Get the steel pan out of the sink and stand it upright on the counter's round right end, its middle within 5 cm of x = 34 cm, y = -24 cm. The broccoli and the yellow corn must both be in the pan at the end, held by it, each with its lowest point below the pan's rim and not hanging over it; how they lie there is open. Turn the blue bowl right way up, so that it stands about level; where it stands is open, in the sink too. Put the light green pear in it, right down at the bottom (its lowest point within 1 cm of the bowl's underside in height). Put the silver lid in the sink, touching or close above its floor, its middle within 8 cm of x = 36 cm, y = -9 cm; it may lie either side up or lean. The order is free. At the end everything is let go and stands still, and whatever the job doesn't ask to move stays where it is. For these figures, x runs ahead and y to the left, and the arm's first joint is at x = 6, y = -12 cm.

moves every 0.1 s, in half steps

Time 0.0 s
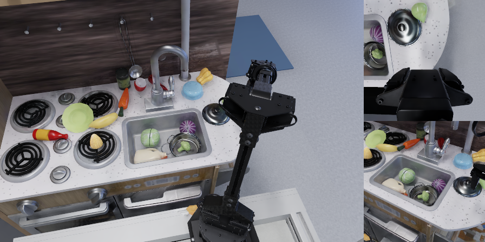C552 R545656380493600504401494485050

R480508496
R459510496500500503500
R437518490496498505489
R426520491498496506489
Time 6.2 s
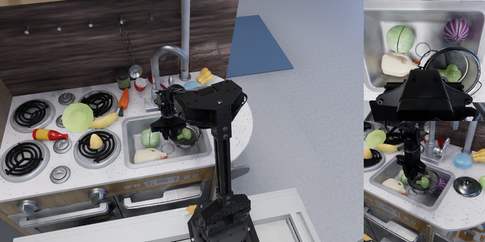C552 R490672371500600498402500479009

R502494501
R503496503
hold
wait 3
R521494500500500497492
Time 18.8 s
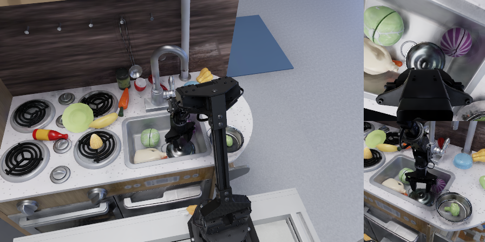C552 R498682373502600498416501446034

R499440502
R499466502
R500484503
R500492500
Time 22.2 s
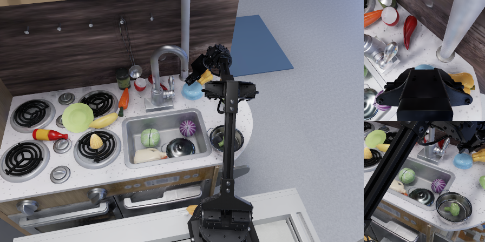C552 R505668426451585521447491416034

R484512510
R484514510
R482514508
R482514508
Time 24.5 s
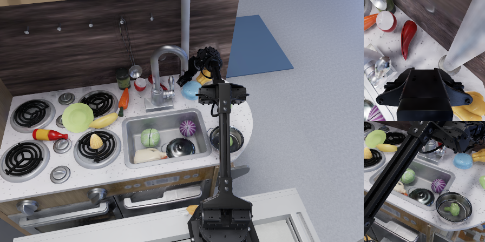C552 R499673429450584519448488415034

R485522511
R506508502503504500500
R524496494506508500500
R529490488507514498500
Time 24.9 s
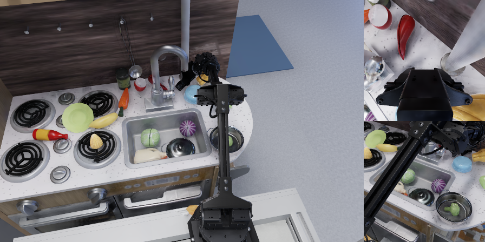C552 R498678429451585520445488417034

R529488488508516497500
R537488485509522492500
R541490483512528489500
R526488488508518494500
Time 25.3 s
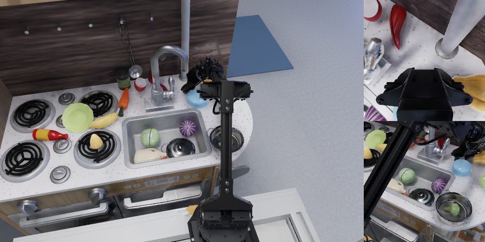C552 R504678426460586531434496425034

R524488491504514495500
R526492491503514497500
R530492489501514496500
R528490492502514494500
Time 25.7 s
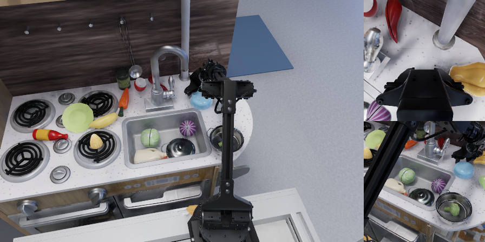C552 R507678423464587534429498430034

R521490497503510497500
R515492498503506497500
R518492497503508497500
R521494494503510497500
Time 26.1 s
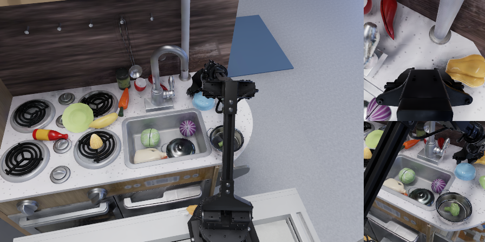C552 R509678422467588535426499433034

R522492496503510497500
R518492497503508497500
R513492501501506498500
R510492501
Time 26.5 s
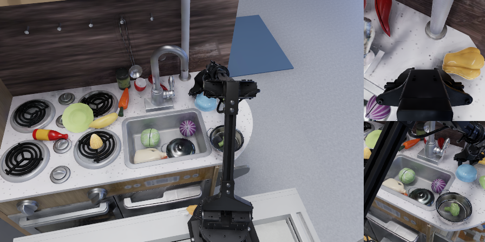C552 R511678421470588536424500435034

R507492501
R506492502
R507490504
R506494502
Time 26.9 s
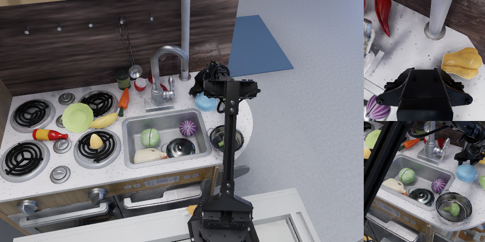C552 R511677422470588537423500436034

R504498501
hold
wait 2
R511500491500502500500
R520498480500504500500
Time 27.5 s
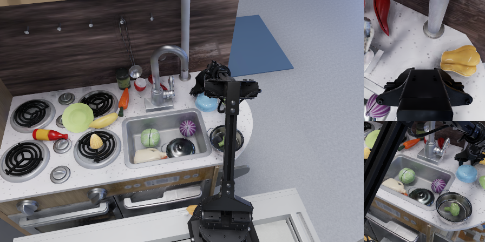C552 R513677420471588537422501437034

R527496473502506501500
R529496467500508503500
R524500460500506503500
R520498459
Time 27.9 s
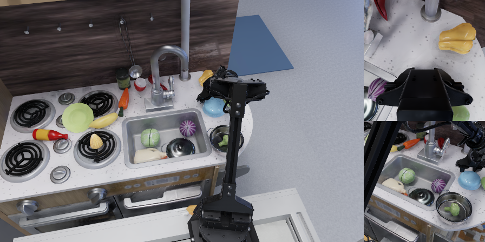C552 R518677413473589538420501440034

R520496456
R520496456
R521498460499490502500
R520498465499480502500
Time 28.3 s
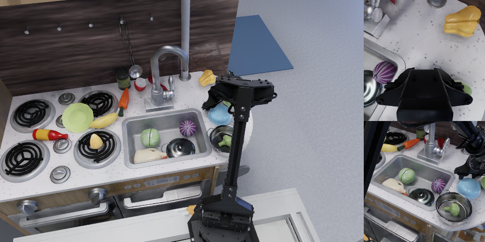C552 R522677405472589536424502435034

R522500472500472503500
R525502474500466503500
R531502477499466504500
R534502474499468504500
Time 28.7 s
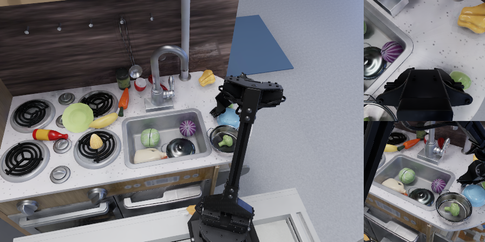C552 R527677399462589527442500419034

R541502475500476503500
R541502480500484503500
R532502485499490502500
R528500490500492500500
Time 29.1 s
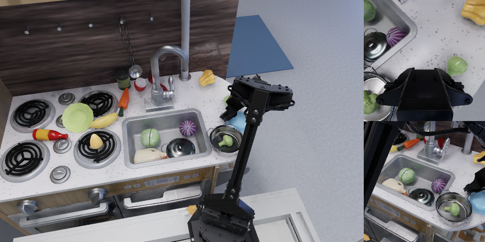C552 R534676395459588524450500414034

R522502490500492500500
R521502492500494500500
R518504492499494502500
R511502496
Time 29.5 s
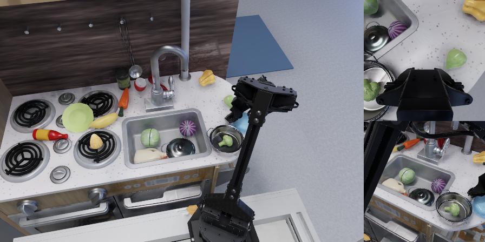C552 R537676394458588523453500412034

R511502496
R511504496
R515504495
R514506493
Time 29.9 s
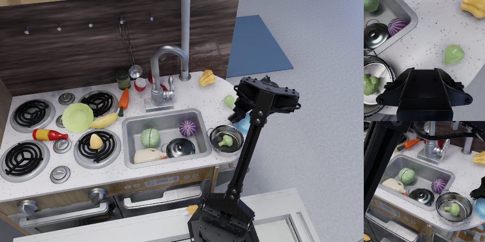C552 R540675393458588523453501412034

R508506497
R503506497
R500506497
R498506499
R498506499
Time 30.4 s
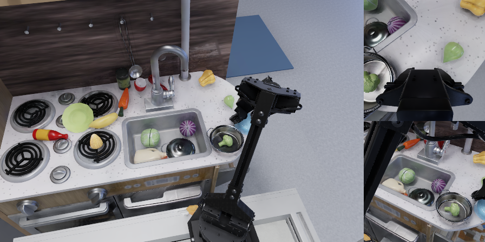C552 R540675393458588523453501412034

R500504500
hold
hold
hold
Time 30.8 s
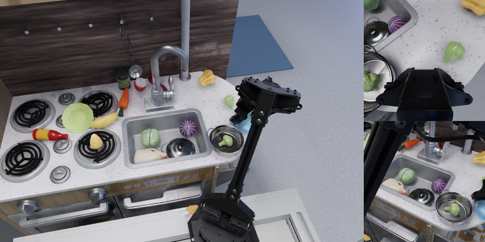C552 R540676393458588522454500411034

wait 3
R501500498
R504500498
R503492500496504505500
R500482500492506512500
R499472502487510518500
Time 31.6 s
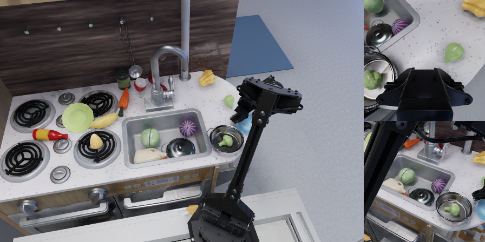C552 R540674392453586519454495411034

R499464502480514523500
R506468500478516526500
R513476501478516526500
R514482499479518527500
